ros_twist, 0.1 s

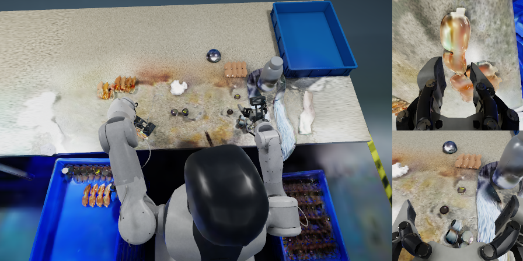R 555 -240 207, 96 15 -24, 15 -99 -3, 126. L 490 377 52, -1 0 -100, -87 49 1, 37. Camera -42 47 1202, 41 0 -91, -4 -100 -1

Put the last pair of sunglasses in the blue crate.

right_twist: {linear: {x: 0.000, y: 0.000, z: 0.000}, angular: {x: 0.00, y: 0.00, z: 0.00}}
right_gripper: {position: 0.126}
left_twist: {linear: {x: 0.015, y: -0.018, z: 0.003}, angular: {x: 0.00, y: 0.02, z: -0.11}}
left_gripper: {position: 0.037}
